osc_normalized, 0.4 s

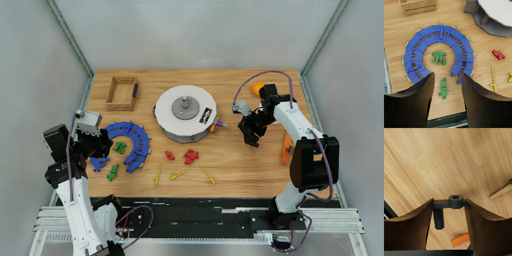R 308 -215 97, 8 46 -89, 88 -45 -16, 50. L 224 328 216, 82 -19 -54, -23 -97 -1, 43. Camera -142 -3 941, 50 2 -86, 2 -100 -2

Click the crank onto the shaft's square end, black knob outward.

[0.094, 0.118, -0.056, 0.026, 0.035, 0.049, 0.21, 0.000, 0.000, 0.000, 0.000, 0.000, 0.000, -0.01]
